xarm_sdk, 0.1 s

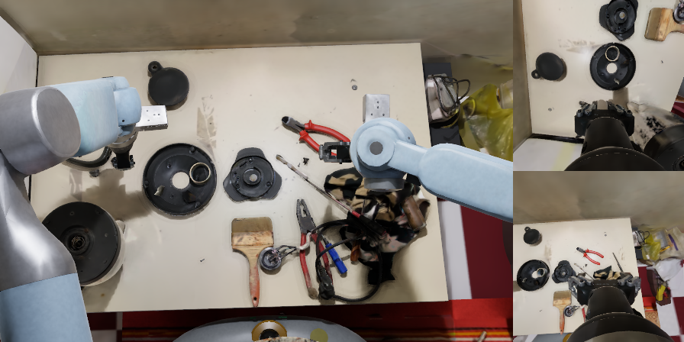R 460 -182 171, 26 -2 -96, -6 -100 0, 103. L 491 277 70, -2 12 -99, -99 -12 1, 26. Camera 107 19 1343, 27 -1 -96, -4 -100 0
right.set_servo_cartesian([459.8, -181.8, 170.8, -180.0, -15.4, -3.4])
right.set_gripper_position(841)
left.set_servo_cartesian([490.9, 276.9, 70.4, 179.6, 7.1, -83.1])
left.set_gripper_position(214)

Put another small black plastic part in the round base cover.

right.set_servo_cartesian([459.8, -181.9, 170.8, -180.0, -15.4, -3.4])
right.set_gripper_position(850)
left.set_servo_cartesian([498.9, 288.0, 67.3, 179.7, 8.4, -91.8])
left.set_gripper_position(217)
